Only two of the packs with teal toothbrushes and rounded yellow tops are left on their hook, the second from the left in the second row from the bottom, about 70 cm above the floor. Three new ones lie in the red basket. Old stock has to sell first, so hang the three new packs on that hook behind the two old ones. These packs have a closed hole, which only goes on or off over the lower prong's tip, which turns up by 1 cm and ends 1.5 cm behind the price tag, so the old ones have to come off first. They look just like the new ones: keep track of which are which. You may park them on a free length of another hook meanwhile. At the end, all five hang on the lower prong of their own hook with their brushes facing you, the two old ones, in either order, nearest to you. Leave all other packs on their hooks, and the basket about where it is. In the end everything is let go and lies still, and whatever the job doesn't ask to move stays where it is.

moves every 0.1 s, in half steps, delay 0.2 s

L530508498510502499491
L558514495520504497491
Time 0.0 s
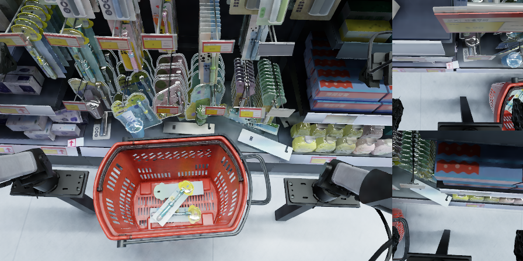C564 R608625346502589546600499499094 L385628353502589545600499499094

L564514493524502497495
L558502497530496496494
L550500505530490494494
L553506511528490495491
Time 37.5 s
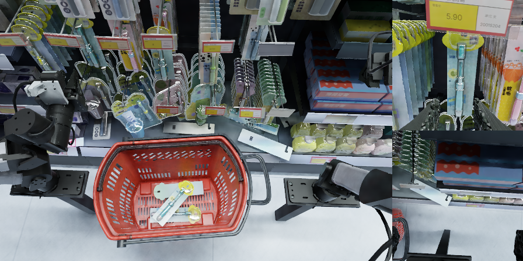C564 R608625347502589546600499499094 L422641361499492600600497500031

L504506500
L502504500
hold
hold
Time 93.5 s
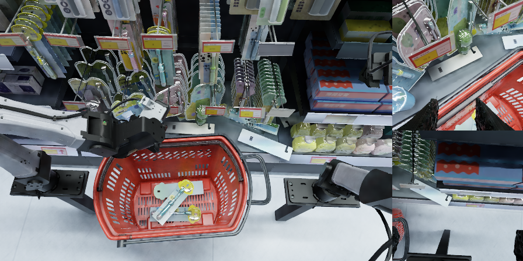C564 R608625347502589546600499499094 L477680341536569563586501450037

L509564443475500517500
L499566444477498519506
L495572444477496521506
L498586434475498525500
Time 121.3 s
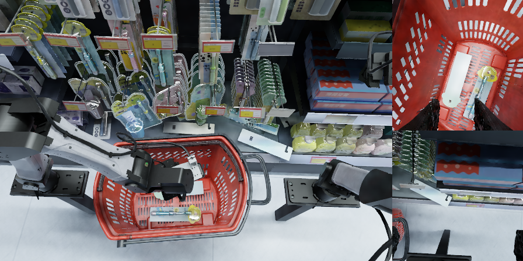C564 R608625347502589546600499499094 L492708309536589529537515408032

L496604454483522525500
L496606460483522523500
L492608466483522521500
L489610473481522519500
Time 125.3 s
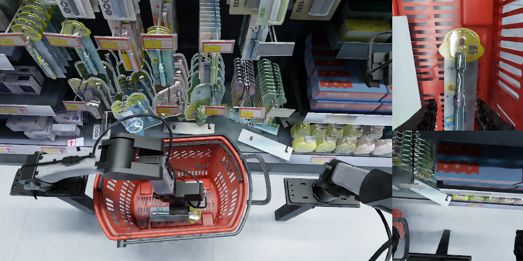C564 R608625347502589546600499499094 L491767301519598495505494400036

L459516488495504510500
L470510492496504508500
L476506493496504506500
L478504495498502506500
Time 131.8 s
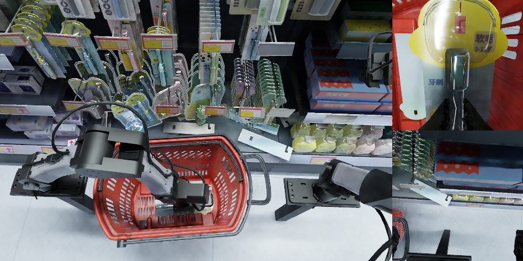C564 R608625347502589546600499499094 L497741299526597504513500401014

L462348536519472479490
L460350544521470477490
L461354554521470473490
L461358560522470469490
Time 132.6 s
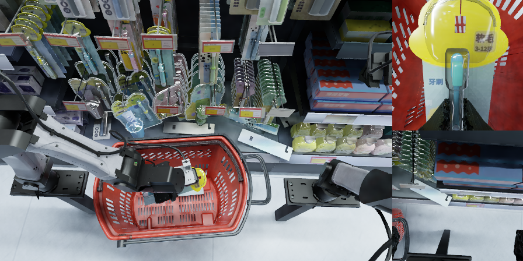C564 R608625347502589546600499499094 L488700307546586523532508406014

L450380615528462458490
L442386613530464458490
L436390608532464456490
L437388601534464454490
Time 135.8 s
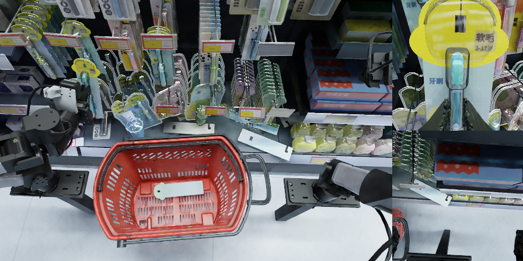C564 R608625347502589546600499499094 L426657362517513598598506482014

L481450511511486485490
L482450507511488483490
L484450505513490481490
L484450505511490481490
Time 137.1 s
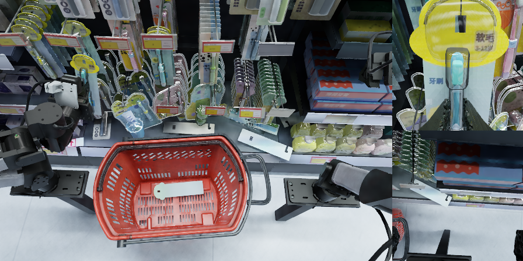C564 R608625347502589546600499499094 L425655363513513598599507486014

L492482502506496492490
L494486500504498494490
L496490500
L500492500
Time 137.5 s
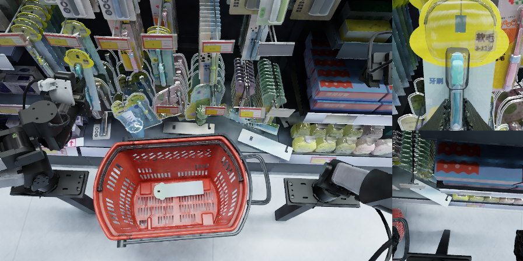C564 R608625347502589546600499499094 L424652364511510599599502489014

L500494500
L500494500
L500494500
L500494500
L500494500
L500494500
L500496500
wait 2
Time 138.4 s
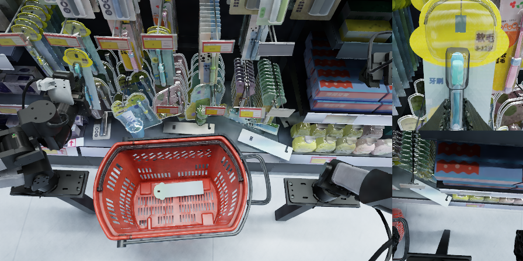C564 R608625347502589546600499499094 L424651364511509599599501489014

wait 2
L498490502
L498482504502498498490
L498474506502496496490
L498474506502496496490
L497472510502496498490
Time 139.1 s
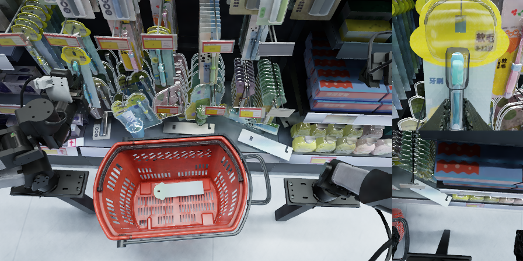C564 R608625347502589546600499499094 L424648364510507599599499490014

L497474512502494498490
L499478512
L503482512498496502490
L502492508
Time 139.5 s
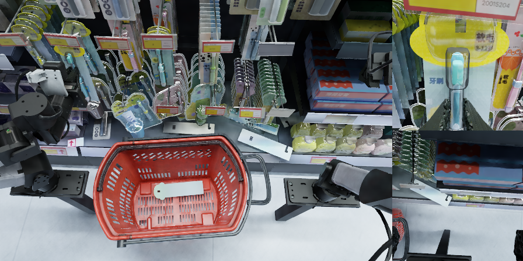C564 R608625347502589546600499499094 L423642366507505600600496493014

L504502506
L502512502
L502512502
L502512502
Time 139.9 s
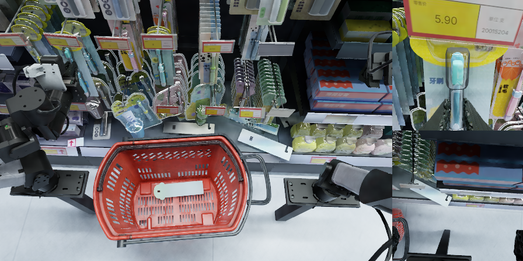C564 R608625347502589546600499499094 L423640367505504600600495495014

L502512502
L502512502
L504512502
L504512502
L504512502
L504512500
L502512500
L502510500
L502510500
L502510500
L502510500
L502510500
L502510500
L502510500
L502510500
L502508500
L502506500
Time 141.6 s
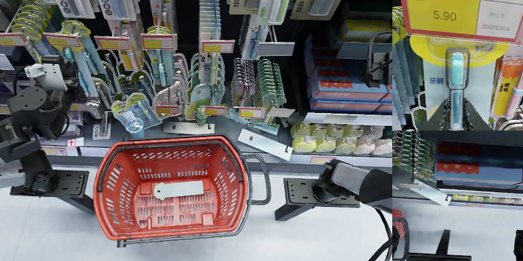C564 R608625347502589546600499499094 L423641367505505600600496495014

L502504500
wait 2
L500502502
L500500504498498502490
L500500506
L500498508498498502490
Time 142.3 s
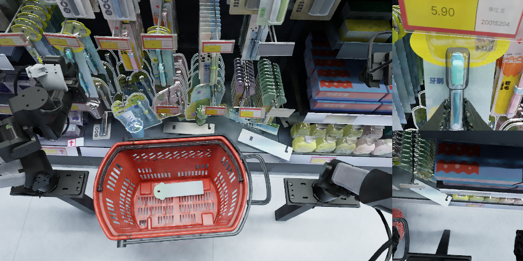C564 R608625347502589546600499499094 L423641367505506600600497495013

L498496508498496502490
L498494508
L501496510498496502490
L499498510498496502490
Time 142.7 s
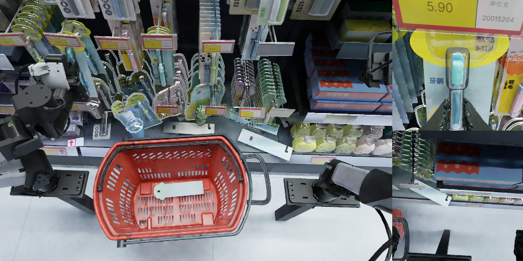C564 R608625347502589546600499499094 L423642368503508600600499497014

L500498508
L498496504
L498492500
L500492500
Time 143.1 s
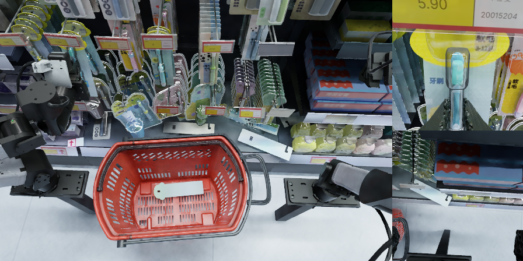C564 R608625347502589546600499499094 L423642370501509600600502499014

L500492500
L500492500
L500492500
L500492500
L500494500
L500494500
L500496500
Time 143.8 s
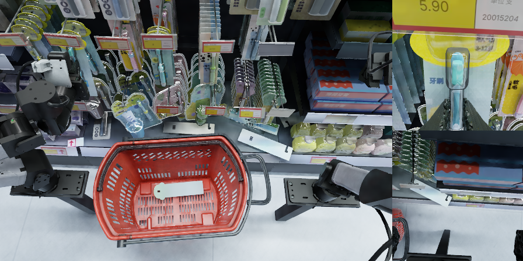C564 R608625347502589546600499499094 L423642370501509600600501499014

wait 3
R476516495498492496500 L500502506504500498490
R451534491496484494500 L501508512508500498490
R449536487496484492500 L503510514508502498490
R455536486497488490500 L505514518512502497490
R458536492497492488500 L505518520514504497490
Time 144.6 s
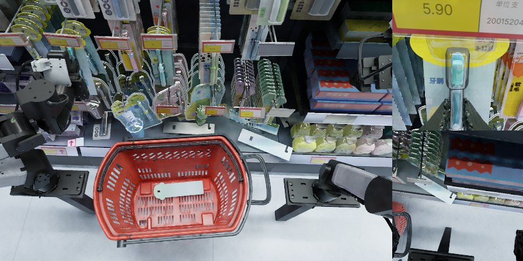C564 R599629345496590543599499512094 L422642371500508600600501500014

R470530498499496490500 L505514514512504495490
R470532498499498490500 L505514518512504495490
R468534498501498488500 L507514522516504495490
R472528499501498490500 L505516518512504497490
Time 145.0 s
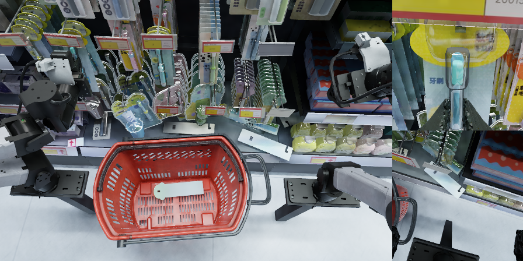C564 R592634343495592540597496522094 L422644374500504600600500500014

R470530500501500490500 L505516520514504497490
R466534502503500488500 L505514520516506497490
R466532500501496490500 L505514518514506499490
R462534502501498490500 L503510516514506497490
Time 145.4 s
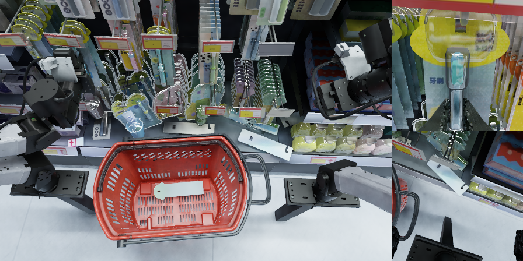C564 R583640340495593536594492533094 L423645379499498600600499501014

R460536504503498490500 L503516512512508499490
R448544501501492488500 L505516512512508499490
R444548501499490488500 L504516506510506501490
R442548505499492488500 L502516498506506502490
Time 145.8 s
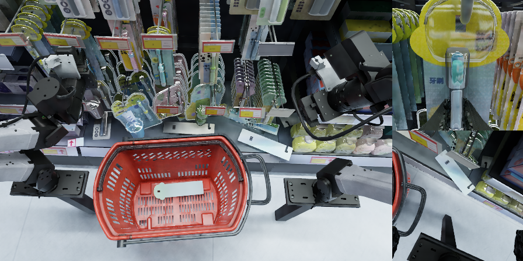C564 R574646337494594534589490544094 L423645383500493600600497500014

R436550503501488488500 L502516492504506504490
R458536506504496492500 L502516492502506504490
R456536506504494492500 L502518492500506504519
R452536505504492492500 L502518492500506504519
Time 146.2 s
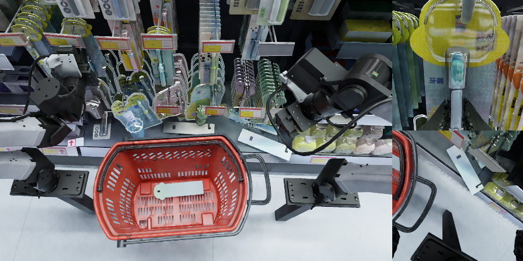C564 R563654336497596528582487555094 L423645384500490599600496500014

R438550499501484488500 L501518490500506504516
R456540500501490490500 L501520490498504504500
R454538502502490492500 L501522490498504506500
R448540501502488492500 L501522490498504506500
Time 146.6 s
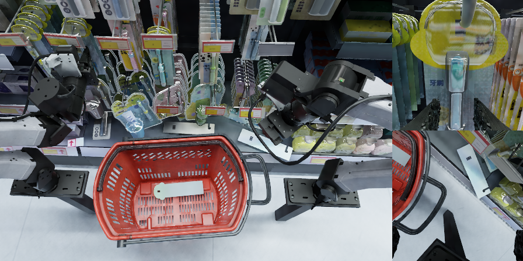C564 R555660334498597526577485562094 L423644384500489599600495499031

R436552495499482488500 L501522490498504506500
R454542498501488490500 L501524490498504506500
R454540496500486492500 L501524474494504506500
R448542495500482492500 L500526456492504506500
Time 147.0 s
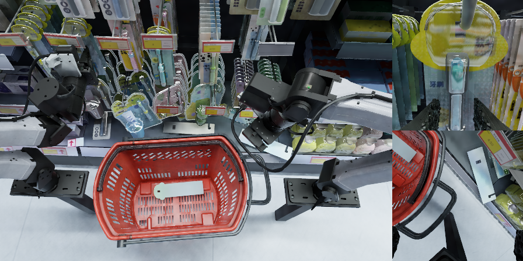C564 R546666333500597524570483569094 L423644384500488599600496499031

R435554487497476488500 L497528440488504507500
R450540493497482490500 L496534454488502509500
R445536491498480494500 L494548458483498513500
R437532489496478496500 L498560460479498517500
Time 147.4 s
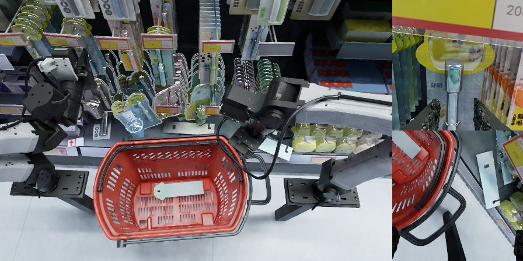C564 R538674332503598522563481575094 L424640378503486599600492496031

R423542482494472494500 L499556448479500515500
R439532485496478496500 L494550462483498513500
R441534483496478496500 L512552469483504515500
R439536481494476494500 L533554474481512515500
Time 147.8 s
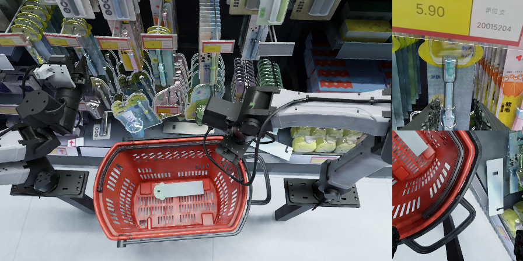C564 R529680330504598520554481582094 L424640371505489599600493494031

R427548476491472490500 L554544469483520513500
R445538481494478492500 L539534478487514511500
R449538479494478494500 L541516474490516505500
R447540477494476492500 L548506469492518502500
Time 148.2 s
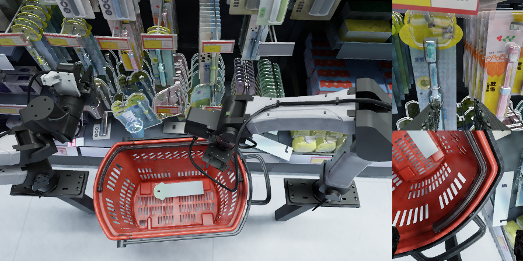C564 R520687327505598518545482588094 L431645367514497599599499486031

R434552471491472490500 L564502463492526502500
R434568469491470488500 L566500456490528503500
R442572471491470488500 L566502452490528505500
R451568475491472490500 L561506451490528505500
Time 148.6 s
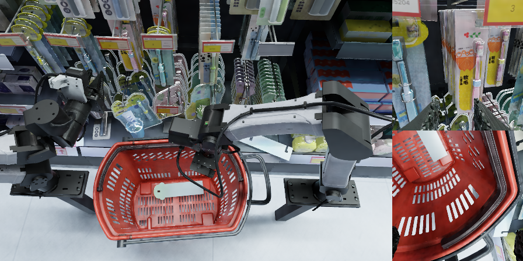C564 R511694324507599516534483592094 L440643362526499596596499473031

R457574480492474492500 L559510447490526507500
R461580484492474492500 L557510443490528509500
R467580486494476492500 L553508445490526509500
R473586487494478492495 L547506441492526508500
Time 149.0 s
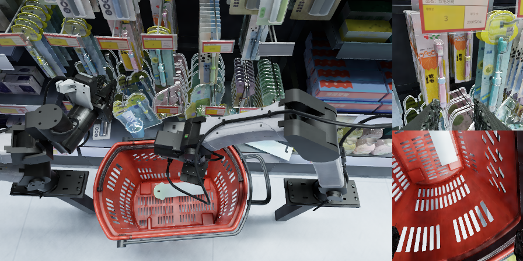C564 R504705322509599513523485596094 L451641353543502590590498457031

R477588491494480492495 L547508437492526508500
R482588493494482494500 L545510436492526508500
R488594497494482494500 L528512458494516506500
R494596500494484496500 L511514479496506506500
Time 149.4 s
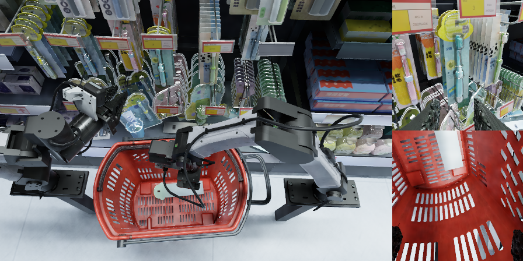C564 R500718322511599512514487598090 L459639343557505582582499443031

R496600502494484496500 L500516494
R500574502496488496500 L500514496
R502576502496488496493 L500512496
R502580506496488496493 L502510496
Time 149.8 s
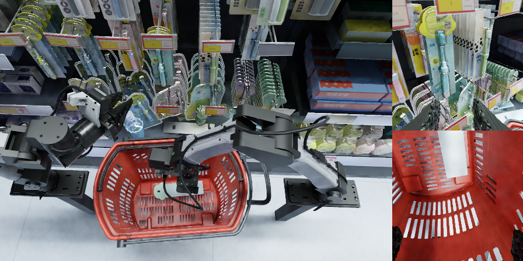C564 R499731321512599511507488599090 L460640341559507580580500441031

R506598508496488494500 L502510496
R510580505496490492500 L500510496
R508578508496490494500 L500508496
R501578510496490496500 L500508496
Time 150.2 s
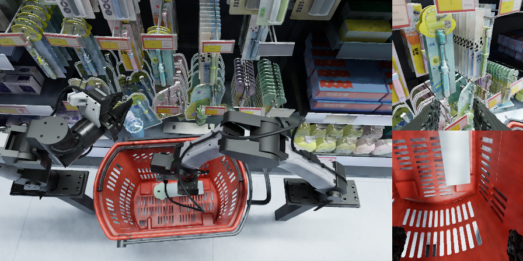C564 R500743322512599511502489599083 L460640341559507580580500441031

R499588510496490496500 L502510496
R510576507496492494500 L500510496
R516568505494492492493 L500508496
R512558505494492494493 L500508496
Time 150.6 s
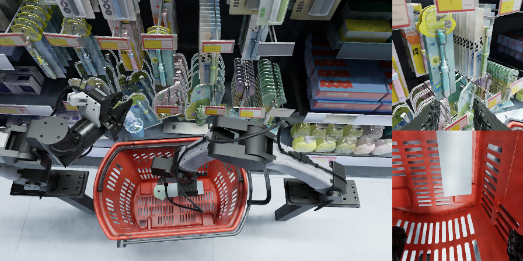C564 R498753323512599511498490599083 L460640341559507580580500441031

R508556506496492494500 L502510496
R514554503496494492500 L502510496
R518548501496494492500 L502508496
R520542501496496492500 L500508496
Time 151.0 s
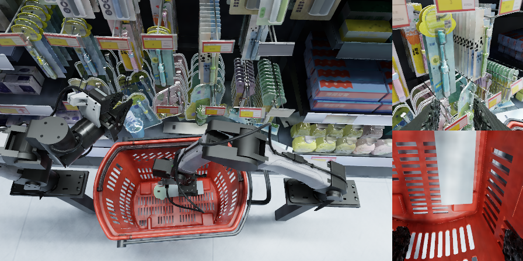C564 R498759324511599510495490599077 L460640341559508580580500441031

R520538501496496492500 L500506496
R518536503496496492500 L500508496
R520536503496496492500 L500508496
R522536501496496492500 L502508496
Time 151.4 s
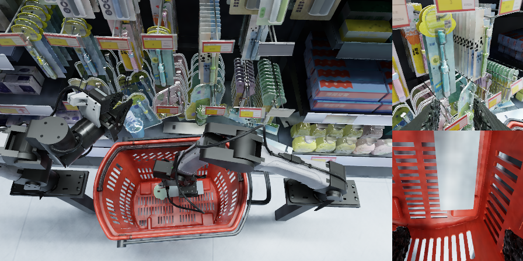C564 R497763324511599510494491599077 L460640341559508580580500441031

R522532501496498492500 L502508496
R522528499496498492500 L502508496
R522522499496498492500 L500506496
R522520499496498492500 L500506496
